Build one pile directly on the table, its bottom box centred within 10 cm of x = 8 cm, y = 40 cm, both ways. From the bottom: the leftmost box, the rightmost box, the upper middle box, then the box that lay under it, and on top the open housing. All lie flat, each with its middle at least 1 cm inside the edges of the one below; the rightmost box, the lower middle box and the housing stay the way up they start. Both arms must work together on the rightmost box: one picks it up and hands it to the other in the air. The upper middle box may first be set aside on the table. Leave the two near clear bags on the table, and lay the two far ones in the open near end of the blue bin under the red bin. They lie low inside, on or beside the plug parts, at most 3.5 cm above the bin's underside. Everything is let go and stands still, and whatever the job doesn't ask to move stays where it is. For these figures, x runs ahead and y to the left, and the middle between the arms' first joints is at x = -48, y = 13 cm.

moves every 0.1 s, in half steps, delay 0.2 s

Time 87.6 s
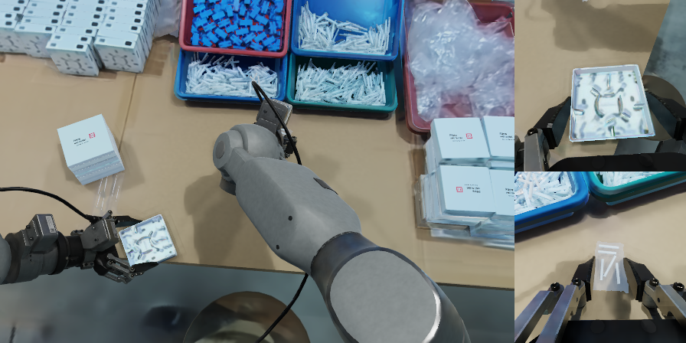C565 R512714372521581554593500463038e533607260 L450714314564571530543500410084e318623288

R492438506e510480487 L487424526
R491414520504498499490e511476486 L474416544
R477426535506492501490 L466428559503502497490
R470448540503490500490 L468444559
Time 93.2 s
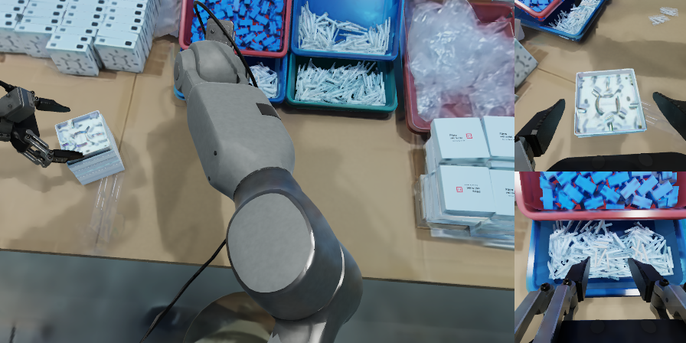C565 R486694397505581559600499491050e514606272 L418684357565571528540500408100e305610274

R502470449503496500539 L482470491
R504470463506498501521 L486474493
R504480476504498499510 L492482496
R501484479 L493486495
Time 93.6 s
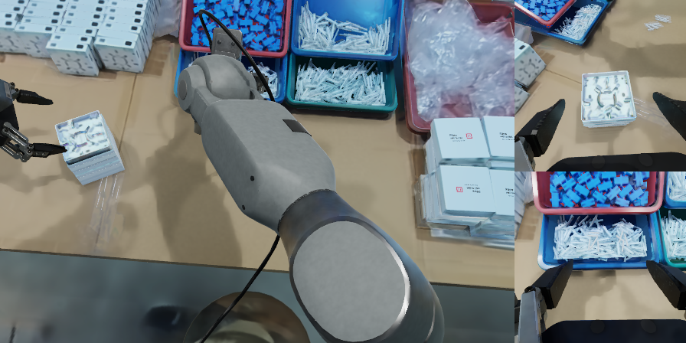C565 R489686387505578562600500492096e526597264 L414678356565571528540500408100e302609270

R505484481 L493488495e496488493
R507482484503500500500 L495488497e498486494
R504486486 L495492497
R501490489 L496492495
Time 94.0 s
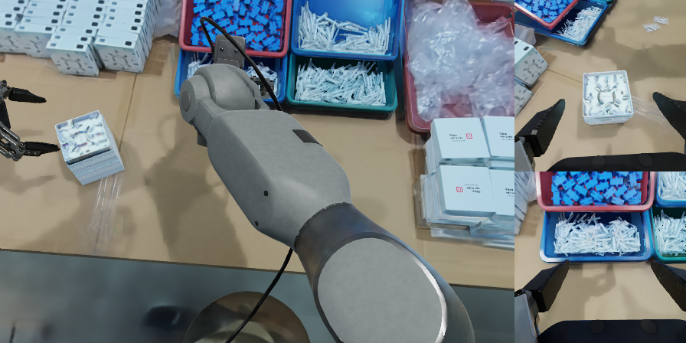C565 R490684384504578563600500493098e529595260 L412676355565571529540500408100e301608268

R502488490 L496492495
R504488489503500500500 L496494495
R504488489 L497494497
R502492493 L497494500
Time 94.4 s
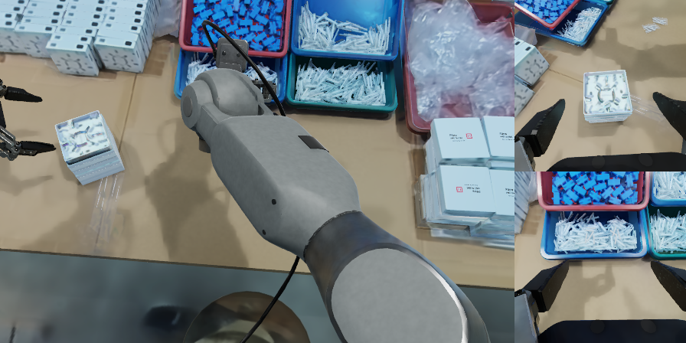C565 R491682381504577563600500493098e531594258 L411675355565570529540500408100e301608267

R500494500 L499496498
R500496500 Le502490499
Le503490500
hold
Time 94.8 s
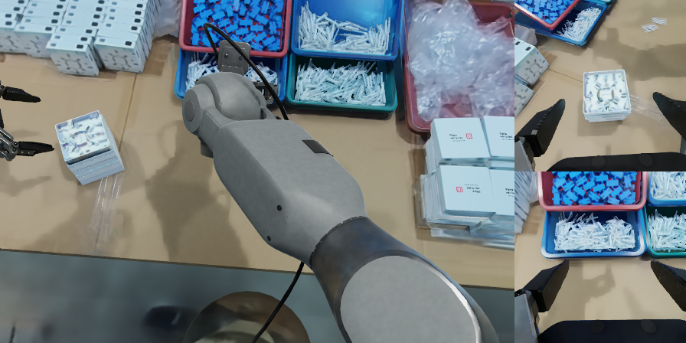C565 R491681380504577564600500493098e533593257 L411674354565570529540500408100e300608266

R500496500
hold
hold
hold
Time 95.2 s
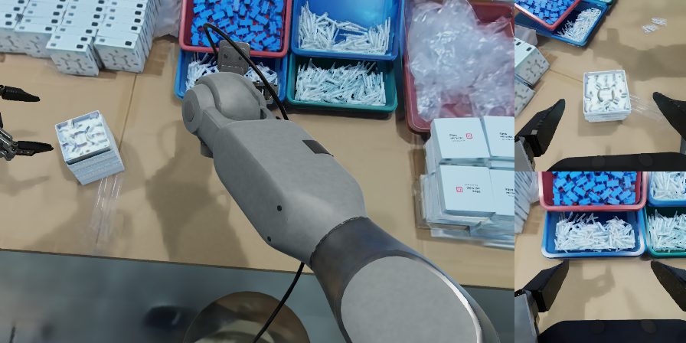C565 R491681380504577564600500493098e533593257 L411674354565570529540500408100e300607266

hold
hold
hold
hold
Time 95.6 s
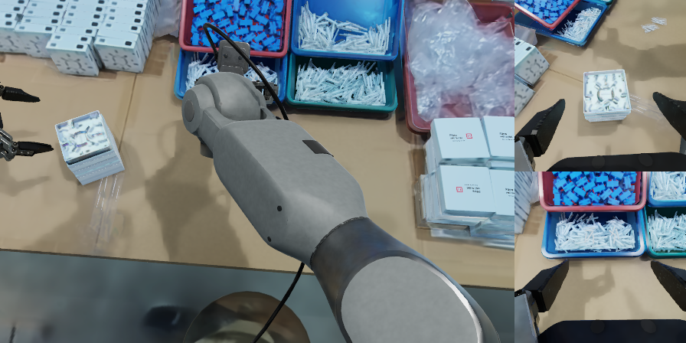C565 R491681380504577564600500493098e533593257 L411674354565570529540500408100e300607266

hold
hold
hold
hold
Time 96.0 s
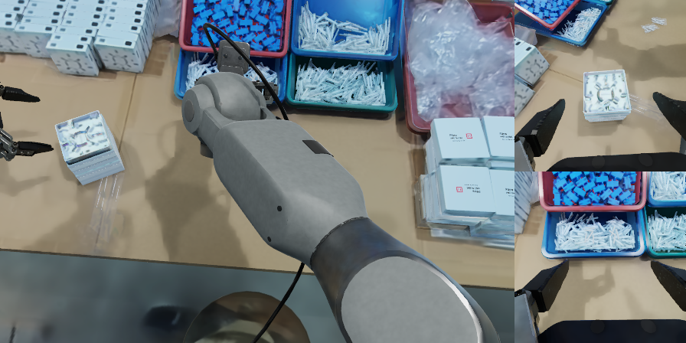C565 R491681380504577564600500493098e533593257 L411674354565570529540500408100e300607266

hold
hold
hold
hold
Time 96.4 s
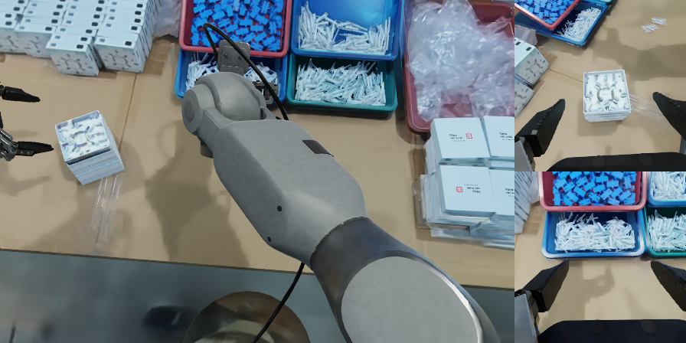C565 R491681380504577564600500493098e533593257 L411674354565570529540500408100e300607266

done
